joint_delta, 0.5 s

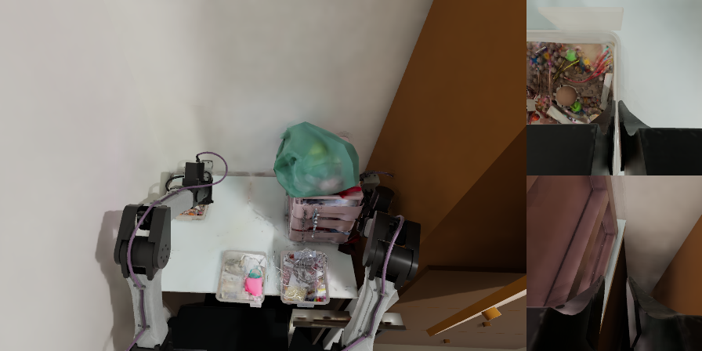R joints -20 126 68 39 -32 -3, 551 -334 56, 94 22 -26, 20 -97 -12, 24. L joints -3 121 83 -7 -1 -1, 531 203 40, 70 -2 -72, -4 -100 0, 3. Camera -92 -40 868, 67 3 -74, 4 -100 -1

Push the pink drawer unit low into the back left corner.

R500500500500500500501 L486421408512486487497
